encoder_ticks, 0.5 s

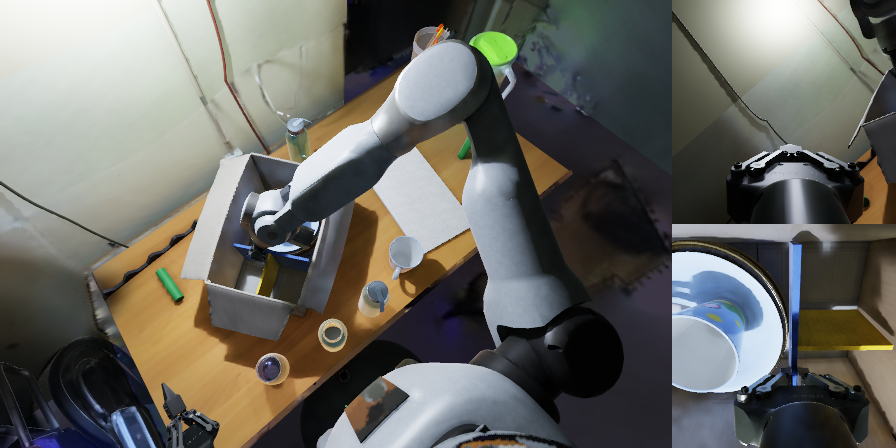R joints -137 -74 75 100 -43 23 -25, 499 -9 112, 28 21 -94, -61 79 0, 7. L joints -39 67 140 -139 26 -13 -27, 316 260 291, 99 -8 10, 1 -75 -66, 0. Camera 147 11 963, 30 -25 -92, -63 -77 0
492,1203,2905,3181,1560,2312,1762,7,1601,2814,3643,461,2344,1895,1744,0

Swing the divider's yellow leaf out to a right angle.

456,1216,2926,3175,1537,2318,1743,0,1601,2814,3643,461,2344,1895,1744,0
